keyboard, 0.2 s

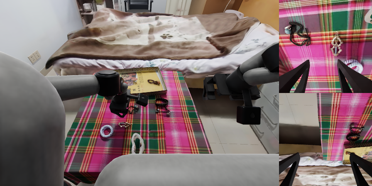R 263 312 284, 1 95 32, -100 1 2, 89. L -76 458 334, 1 100 3, -12 3 -99, 49. Base. Camera 528, 0 72 70, 100 1 0

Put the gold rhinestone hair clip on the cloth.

L> a4 f4 s8 k1
